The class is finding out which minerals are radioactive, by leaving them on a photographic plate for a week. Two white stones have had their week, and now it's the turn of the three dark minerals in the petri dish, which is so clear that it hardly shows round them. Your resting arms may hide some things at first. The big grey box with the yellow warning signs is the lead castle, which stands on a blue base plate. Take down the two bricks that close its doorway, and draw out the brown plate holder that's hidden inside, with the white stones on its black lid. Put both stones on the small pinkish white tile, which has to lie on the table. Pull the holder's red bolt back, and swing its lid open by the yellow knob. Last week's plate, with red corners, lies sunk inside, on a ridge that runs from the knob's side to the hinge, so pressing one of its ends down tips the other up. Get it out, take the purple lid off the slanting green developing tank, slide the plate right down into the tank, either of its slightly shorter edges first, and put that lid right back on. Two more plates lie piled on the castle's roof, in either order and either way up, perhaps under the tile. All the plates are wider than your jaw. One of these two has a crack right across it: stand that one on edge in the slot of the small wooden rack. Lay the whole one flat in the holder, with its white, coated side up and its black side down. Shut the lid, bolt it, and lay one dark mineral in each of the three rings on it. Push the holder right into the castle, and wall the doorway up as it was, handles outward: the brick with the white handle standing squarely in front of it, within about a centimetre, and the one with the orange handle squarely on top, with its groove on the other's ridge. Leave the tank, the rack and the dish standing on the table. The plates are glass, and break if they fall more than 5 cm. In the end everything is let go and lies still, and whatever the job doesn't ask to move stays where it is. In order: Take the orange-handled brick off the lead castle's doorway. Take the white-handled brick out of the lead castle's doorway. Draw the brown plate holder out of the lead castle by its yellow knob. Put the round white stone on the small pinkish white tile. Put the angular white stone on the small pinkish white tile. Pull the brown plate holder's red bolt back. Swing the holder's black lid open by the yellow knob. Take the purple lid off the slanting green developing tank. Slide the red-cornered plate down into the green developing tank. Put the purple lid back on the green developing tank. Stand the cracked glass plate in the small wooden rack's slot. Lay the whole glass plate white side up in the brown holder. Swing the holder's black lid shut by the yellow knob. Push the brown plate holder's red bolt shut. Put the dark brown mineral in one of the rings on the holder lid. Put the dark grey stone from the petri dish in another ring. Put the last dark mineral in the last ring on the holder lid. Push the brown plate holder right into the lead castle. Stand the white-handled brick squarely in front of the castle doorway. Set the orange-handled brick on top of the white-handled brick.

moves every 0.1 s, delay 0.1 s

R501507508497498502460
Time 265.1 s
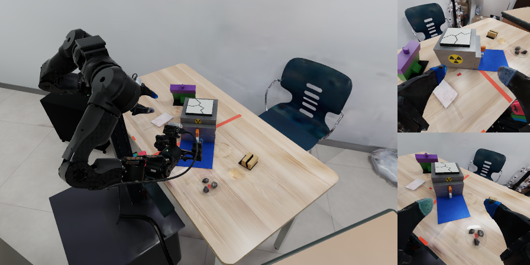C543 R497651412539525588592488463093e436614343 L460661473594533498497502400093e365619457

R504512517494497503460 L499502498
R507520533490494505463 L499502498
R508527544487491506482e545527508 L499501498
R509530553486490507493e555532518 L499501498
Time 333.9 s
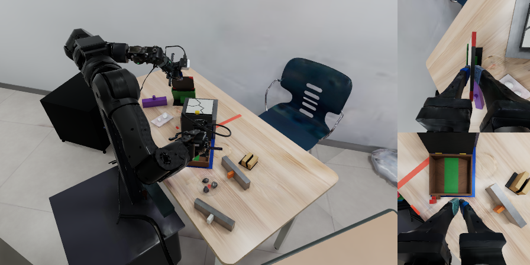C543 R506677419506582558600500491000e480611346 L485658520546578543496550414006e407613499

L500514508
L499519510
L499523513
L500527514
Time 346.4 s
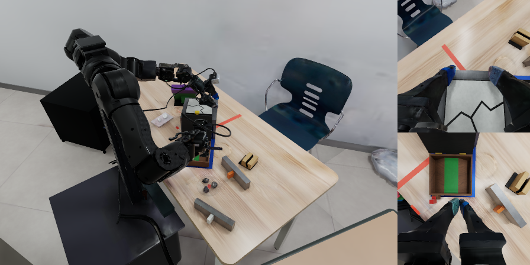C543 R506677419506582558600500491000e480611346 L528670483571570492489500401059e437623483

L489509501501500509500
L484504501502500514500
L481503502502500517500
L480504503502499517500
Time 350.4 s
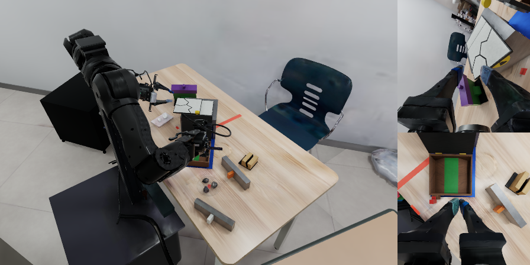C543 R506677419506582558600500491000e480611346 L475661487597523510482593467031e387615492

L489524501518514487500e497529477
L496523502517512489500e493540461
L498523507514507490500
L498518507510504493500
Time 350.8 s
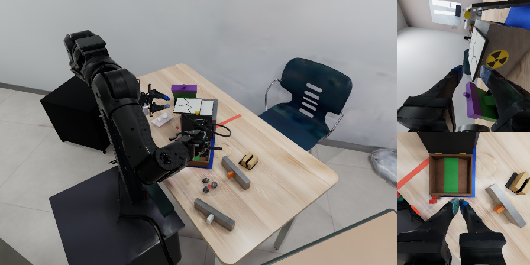C543 R506677419506582558600500491000e480611346 L474668485599503490496600494031e386625482

L498514508506501496500
L499507507503500498500
L500503505
L499502501
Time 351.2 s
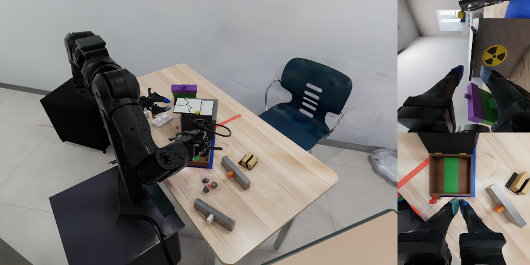C543 R506677419506582558600500491000e480611346 L474672487599500489500600500031e389634471

hold
hold
L506500500
L513500498
L518499499
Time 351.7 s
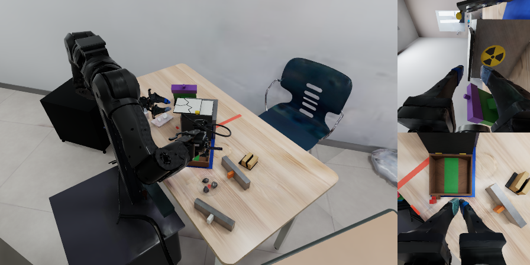C543 R506677419506582558600500491000e480611346 L476672486599500489500600500031e390635471

L520500499e514509491
L518501498e514509489
L516499501
L509499502
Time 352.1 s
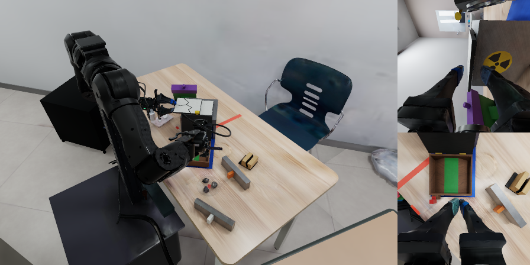C543 R506677419506582558600500491000e480611346 L483672485599500489500600500031e395637469

L504499501
L501501501500499501470
L501501501500499500470
L500500500500500500484
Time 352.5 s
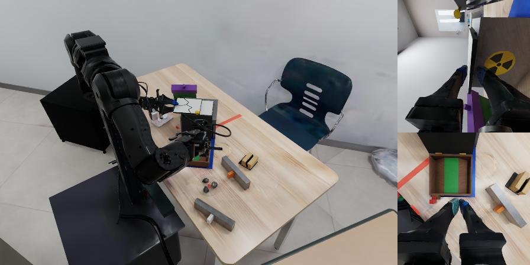C543 R506677419506582558600500491000e480611346 L483672486599500490500600500006e396637468

L500500500500500500495
L500500500500500500495
L500500501500500500495
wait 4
R499497505502502504534 L498495500
R497493509503504507534 L497491501
R497486517506508513524 L488486502
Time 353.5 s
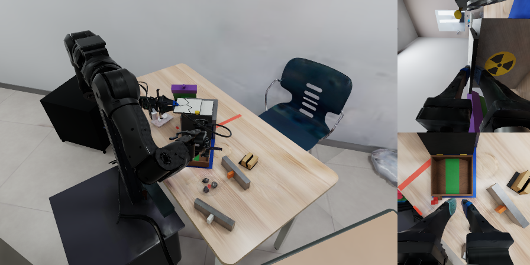C543 R505676420503581559599505488028e480612346 L483671485599501489499600500006e394637468

R495481523508512518506 L480483503
R496477527510514520500 L481485502496500497495e483496493
R495476528510514521500 L487487500493501494495e494501490
R494476529510514522500 L497485494488503489495
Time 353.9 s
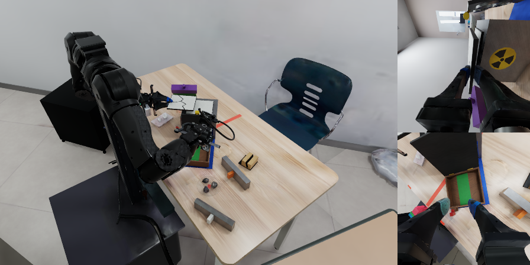C543 R502668430492573568589536472033e480615349 L476666486599497487502600495006e389635467

R494476528510515522500 L504483488484505487495
R495475528511515522500 L516484481484507487495
R494475529511514522500e485527517 L525486475485509487495
R493475529510514522500e476536524 L523489479489507491495e527511487
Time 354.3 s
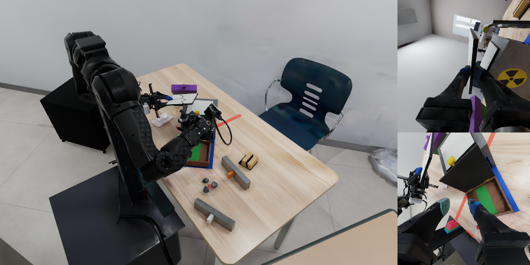C543 R500658441487559580565566462033e478622354 L481659479595475480519594472006e394638465

R492475529511516524500 L517493486492504495495e520508487
R493477525510514522500 L507496495496501497495
R494479522509512520500e474524529 L503498499
R496484517507509514500e478517524 L501498502
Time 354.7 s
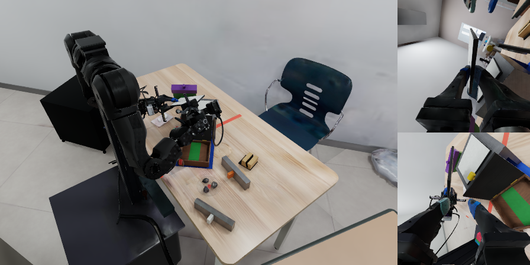C543 R497650451487546588536585461034e470632363 L485658474593470477520591465006e400640462

R497489512506507509500 L501498502
R499495505502504505500 L501498502e503502494
R499499501 L501498502e503502494
hold
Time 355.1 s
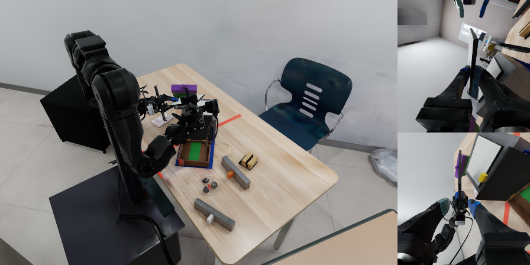C543 R496647455489540591523590463033e465637369 L485657475593470478522591465006e401640461

hold
hold
R499502507502500501500
R499505514
R498508519
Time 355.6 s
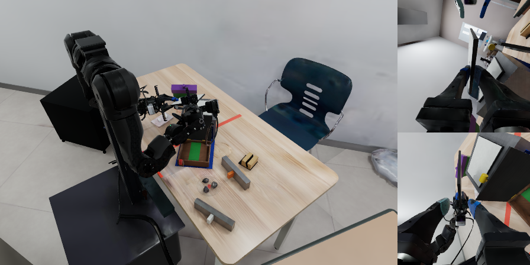C543 R496648457489538592521591465033e464638371 L485657475593469478522591465006e401640461

R497508522e491509528
R496507520e488508530
R498504517
R502503508
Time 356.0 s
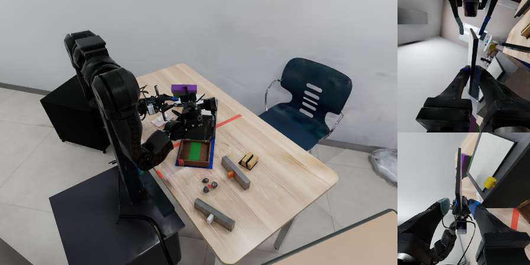C543 R494650464489538592521591465034e462640378 L485657475593469478522591465006e401641460

R500501503
R499500502501499500466
R499500501501499500466
R499500501500500500481
